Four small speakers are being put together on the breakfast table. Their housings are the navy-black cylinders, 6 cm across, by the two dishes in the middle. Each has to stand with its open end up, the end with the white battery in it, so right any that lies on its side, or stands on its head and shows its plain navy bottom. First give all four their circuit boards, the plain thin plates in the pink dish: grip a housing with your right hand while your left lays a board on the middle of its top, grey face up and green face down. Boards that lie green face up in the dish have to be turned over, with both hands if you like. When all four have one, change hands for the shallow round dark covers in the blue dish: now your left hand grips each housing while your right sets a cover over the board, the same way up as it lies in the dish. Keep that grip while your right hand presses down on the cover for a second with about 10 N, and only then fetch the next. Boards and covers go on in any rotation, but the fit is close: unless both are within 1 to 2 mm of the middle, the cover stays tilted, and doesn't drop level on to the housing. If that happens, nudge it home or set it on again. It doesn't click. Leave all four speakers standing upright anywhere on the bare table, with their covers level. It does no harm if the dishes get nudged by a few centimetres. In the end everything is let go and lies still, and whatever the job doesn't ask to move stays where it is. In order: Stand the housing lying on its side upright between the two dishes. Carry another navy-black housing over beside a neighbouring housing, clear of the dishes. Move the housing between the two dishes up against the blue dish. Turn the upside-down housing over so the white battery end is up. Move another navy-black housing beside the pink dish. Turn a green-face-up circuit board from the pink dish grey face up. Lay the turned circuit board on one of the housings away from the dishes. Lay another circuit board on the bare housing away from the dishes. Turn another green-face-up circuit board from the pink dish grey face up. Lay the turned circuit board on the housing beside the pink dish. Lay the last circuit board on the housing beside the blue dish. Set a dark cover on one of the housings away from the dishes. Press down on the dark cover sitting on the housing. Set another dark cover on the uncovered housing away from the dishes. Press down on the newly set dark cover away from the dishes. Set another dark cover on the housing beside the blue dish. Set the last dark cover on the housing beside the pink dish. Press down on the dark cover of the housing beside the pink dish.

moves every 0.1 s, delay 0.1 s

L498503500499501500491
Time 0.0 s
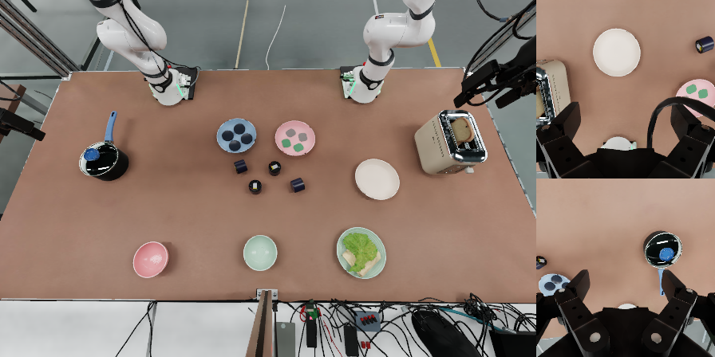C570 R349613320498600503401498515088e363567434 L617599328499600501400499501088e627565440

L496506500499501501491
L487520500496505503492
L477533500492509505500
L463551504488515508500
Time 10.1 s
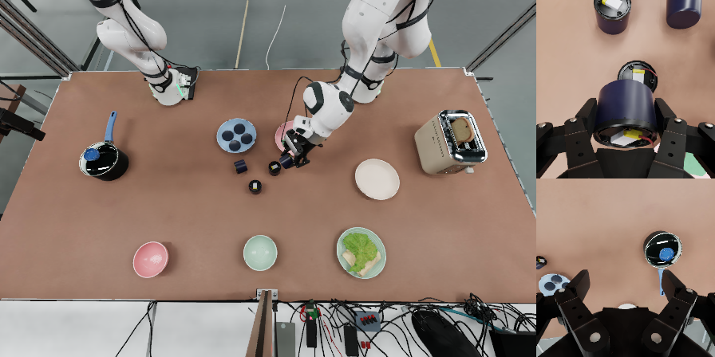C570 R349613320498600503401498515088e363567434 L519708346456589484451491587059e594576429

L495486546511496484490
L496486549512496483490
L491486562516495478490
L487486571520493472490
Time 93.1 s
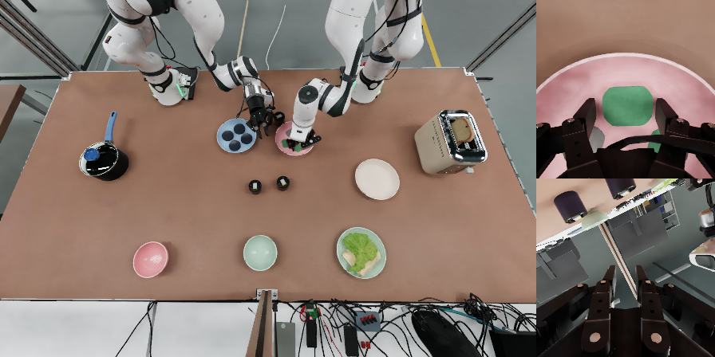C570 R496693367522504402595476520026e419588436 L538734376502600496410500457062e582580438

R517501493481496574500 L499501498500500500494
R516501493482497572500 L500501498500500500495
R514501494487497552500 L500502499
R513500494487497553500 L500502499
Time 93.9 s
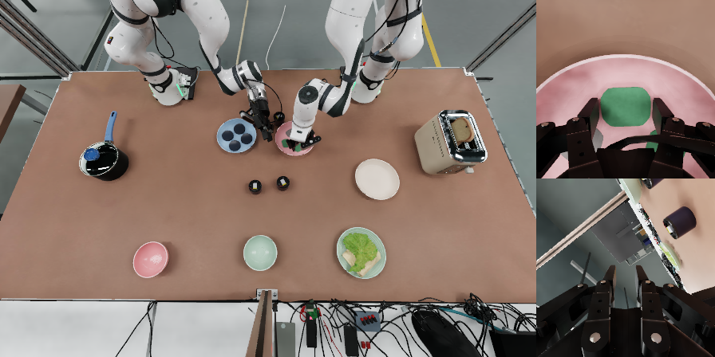C570 R501693363522501402540591510026e423591438 L538734375502600496410500457056e582580438

R512500495489498544500 L500502499500500500494
R510500497493498528500 L501502500
R508500498496499515500 L500502500
R507499499497499508500 L500502500
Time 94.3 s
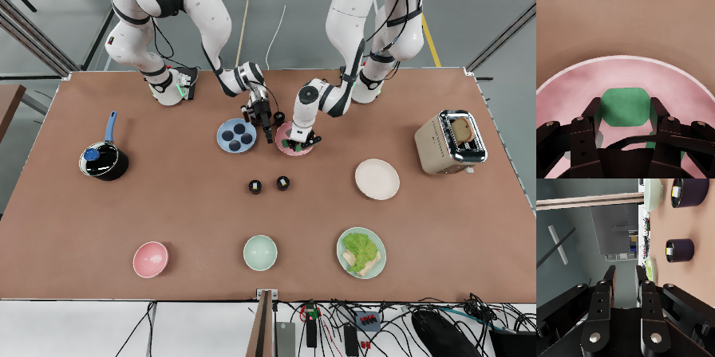C570 R502693362522500402503600501026e424592439 L538733375502600497410500457050e583580438

R507499500498499504500 L500502500500501500491
R507498500 L500502500500501500491
R507498500 L500502500499501500491
R506497500 L501502501499501500493
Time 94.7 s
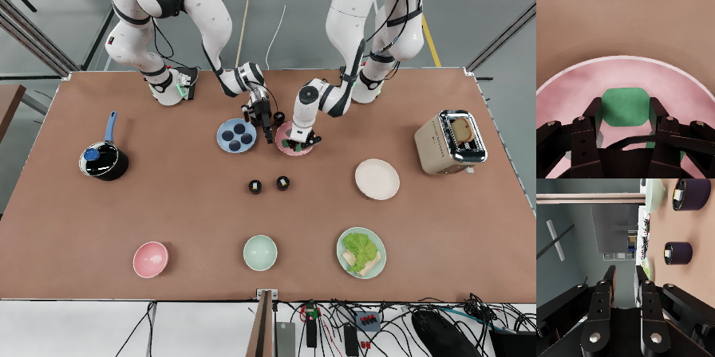C570 R503694362522500402501600501026e424592439 L538733375502600497410500457049e583580438

R506497499 L501502501499501500493
R506497499 L501502501499501500493
R506497499
R506497500
R506497500
R505498500
R504500500
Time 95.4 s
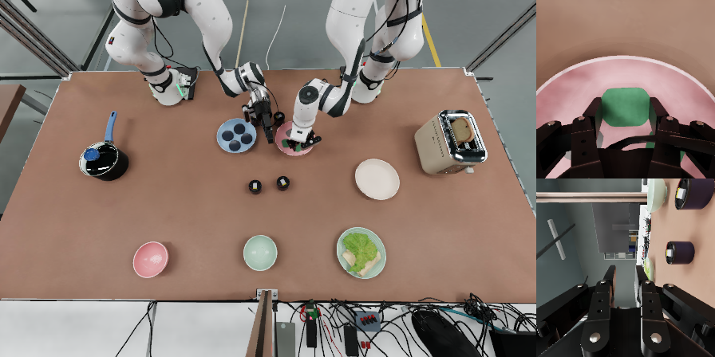C570 R504693362522499403500600499026e424592440 L538733375502600497410500457049e583580438

hold
hold
hold
hold
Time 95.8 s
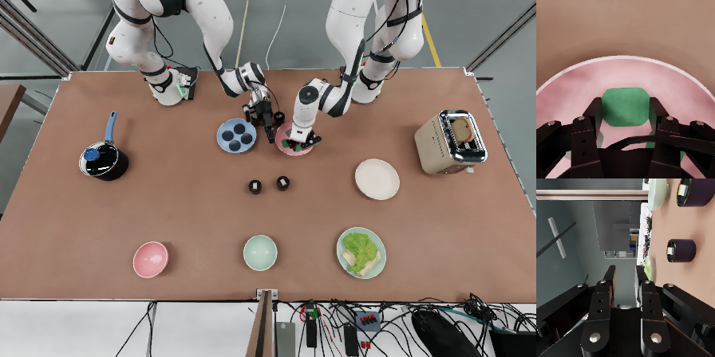C570 R504693362523499403500600499026e425593440 L538733375502600497410500457049e583580438

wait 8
R501500494 L501497501
R502499487 L501492501
R502499486 L501479500
R503500487 L500466500
R503501492 L494458494500501500490
R504501496 L488452491501502500490
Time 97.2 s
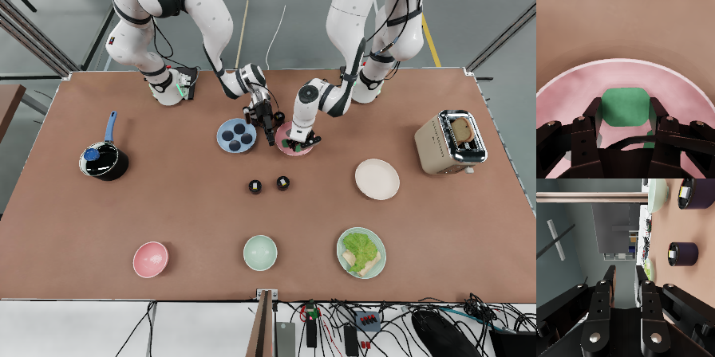C570 R504693358521500402500600500026e425593439 L537730373501600495409499459049e584579438

R504501498 L477446481503504499490
R503501499 L468442470503505499490
R503501499 L460439459503507499490
R503501499 L457437452502510498490
